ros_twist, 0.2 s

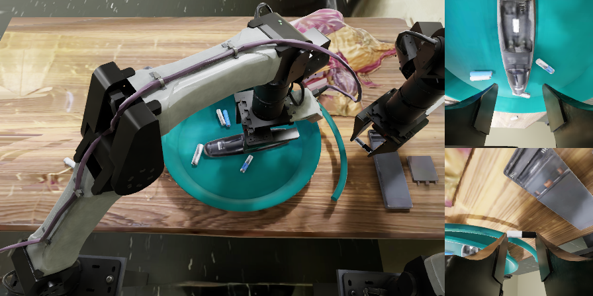R 291 -278 61, 1 1 -100, -77 -63 -1, 43. L 298 -23 69, 0 0 -100, -97 -23 0, 72. Camera 7 -1 599, 43 5 -90, 5 -100 -2

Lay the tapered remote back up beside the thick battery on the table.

right_twist: {linear: {x: 0.002, y: 0.001, z: 0.003}, angular: {x: 0.00, y: 0.00, z: 0.00}}
right_gripper: {position: 0.000}
left_twist: {linear: {x: 0.000, y: 0.000, z: 0.000}, angular: {x: 0.00, y: 0.00, z: 0.00}}
left_gripper: {position: 0.072}
